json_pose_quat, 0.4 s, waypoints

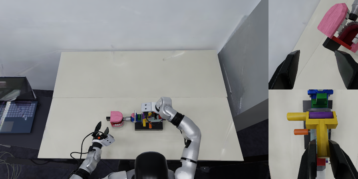R 330 -37 169, 0 29 -96, 100 -1 0, 16. L 273 229 150, 94 -21 -26, -33 -51 -79, 54. Camera -9 57 1138, 45 0 -89, -2 -100 -1
{"right": {"position": [0.330, -0.037, 0.169], "rotation": [0.104, -0.703, -0.696, -0.106], "gripper": 0.016}, "left": {"position": [0.273, 0.229, 0.150], "rotation": [0.220, -0.657, 0.442, -0.569], "gripper": 0.054}}

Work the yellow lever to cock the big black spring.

{"right": {"position": [0.331, -0.037, 0.173], "rotation": [0.074, -0.711, -0.695, -0.076], "gripper": 0.001}, "left": {"rotation": [0.220, -0.657, 0.443, -0.569], "gripper": 0.055}}
